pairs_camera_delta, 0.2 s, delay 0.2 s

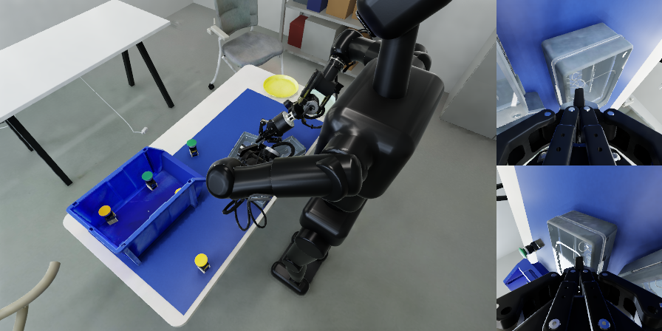R 42 -106 1174, -71 46 53, 68 65 34, 0. L 5 -41 1124, -19 -8 98, -79 -58 -20, 0. Camera 957, 0 -60 -80

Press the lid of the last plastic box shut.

R: position x=+13 y=-6 z=-3 rotation rx=-1.2 ry=+1.3 rz=-1.3 grip=+40 | L: position x=+0 y=+8 z=-14 rotation rx=-0.9 ry=+1.1 rz=-0.2 grip=+40
